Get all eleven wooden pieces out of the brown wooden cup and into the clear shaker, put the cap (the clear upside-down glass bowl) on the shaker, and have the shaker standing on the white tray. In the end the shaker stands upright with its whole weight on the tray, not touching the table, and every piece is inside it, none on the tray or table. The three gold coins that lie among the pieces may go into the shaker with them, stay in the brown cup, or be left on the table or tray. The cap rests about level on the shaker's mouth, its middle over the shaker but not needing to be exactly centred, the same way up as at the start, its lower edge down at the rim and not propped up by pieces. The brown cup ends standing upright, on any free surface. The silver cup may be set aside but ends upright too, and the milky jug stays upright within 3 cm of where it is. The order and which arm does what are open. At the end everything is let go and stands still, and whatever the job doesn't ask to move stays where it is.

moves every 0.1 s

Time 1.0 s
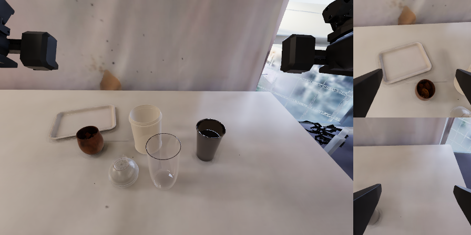C539 R571543345498562578600502501086 L423544343501567574600500499087

L505502501499502500500
L519509502498506500500
L539518503496512500500
L556526501493517501500
L569532496492521501500
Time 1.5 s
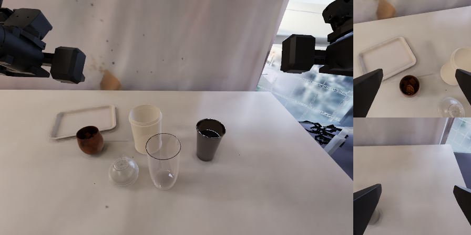C539 R571543345498562578600502501086 L440552343513572568598501480086

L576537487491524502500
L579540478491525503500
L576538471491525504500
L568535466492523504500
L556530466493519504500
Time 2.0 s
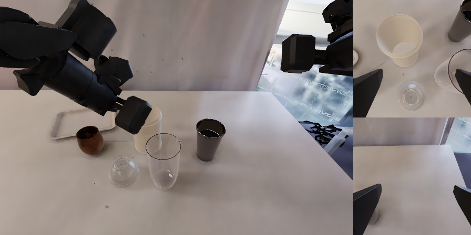C539 R571543345498562578600502501086 L477571330532583546582500443086

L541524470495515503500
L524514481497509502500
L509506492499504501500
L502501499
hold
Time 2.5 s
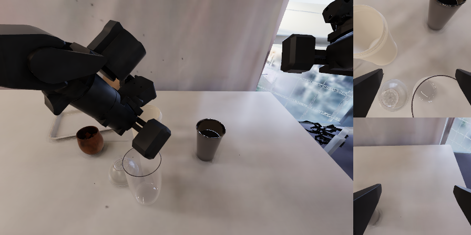C539 R571543345498562578600502501086 L485576323535585539575500434086

hold
hold
L493499494
L478499480500499500500
L467501470500498500500
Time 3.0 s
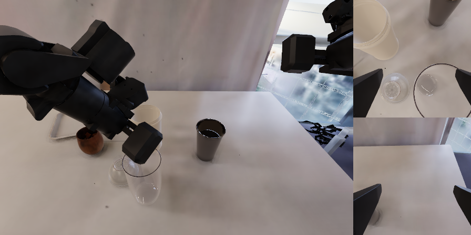C539 R571543345498562578600502501086 L480576319534585540575500434086

L471504474
L486503488
L497500497
hold
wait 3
L502504501500500499481
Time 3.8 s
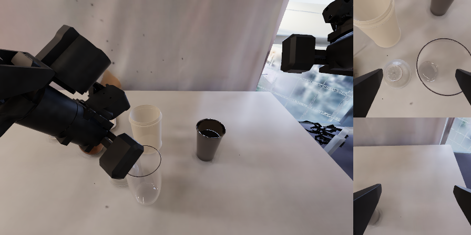C539 R571543345498562578600502501086 L474576314534585540576500435081

L502509503500499500481
L502510503500500500492
L502509503500500500490
L503509502500500500478
L503509502500500500495
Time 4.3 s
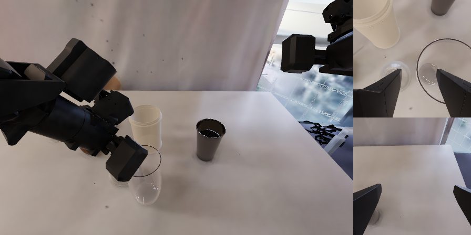C539 R571543345498562578600502501086 L476580315535585541576500435046

L502508502500500500507
L502507502500500500479
L502506503500500501482
L502506502499500501493
L501505502499500500508
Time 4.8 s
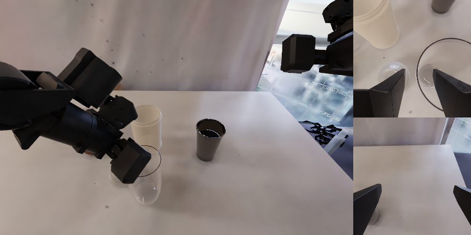C539 R571543345498562578600502501086 L477583316534585540576500435030

L501505502
L501505502
L501504501
L501503501500500500489
L502504501500500500489
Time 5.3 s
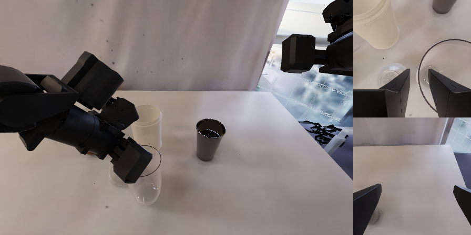C539 R571543345498562578600502501086 L477585317535585540576500435017

L502505502
L501505502500500501505
L501505502
L501505501
L501505501
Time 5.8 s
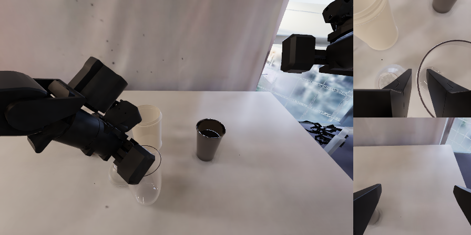C539 R571543345498562578600502501086 L478587318534585540576500435017

L500504501
L500501501500500500483
L500501501500500500483
L500501500500500500495
hold
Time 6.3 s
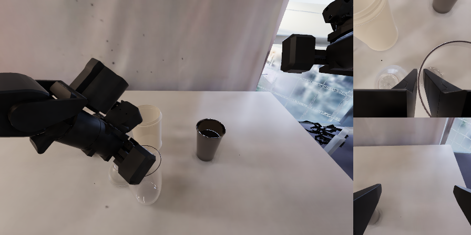C539 R571543345498562578600502501086 L478587318535585540576500435005

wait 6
L499488500500497500496
L499476501500495500496
L497460504500492500496
L494452506500490499496
L489449509501490499496
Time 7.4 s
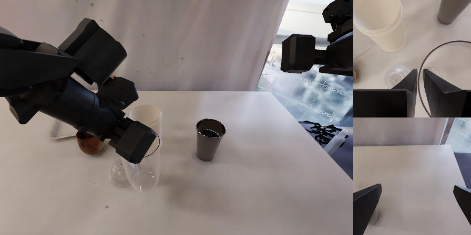C539 R571543345498562578600502501086 L476572320529585543583500444005

L485450512501490500496
L478455517501489500496
L473459521500488500496
L479474517500492500496
L486485512501496500496
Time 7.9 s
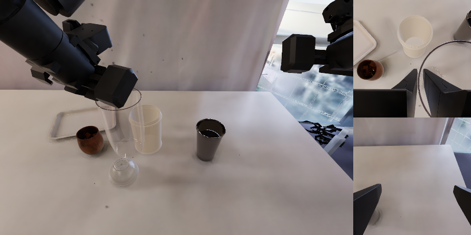C539 R571543345498562578600502501086 L466554328521585548591501459005

L490492508500497499496
L490491508501497499496
L490490508501497500496
L490491508500497500496
L490491508
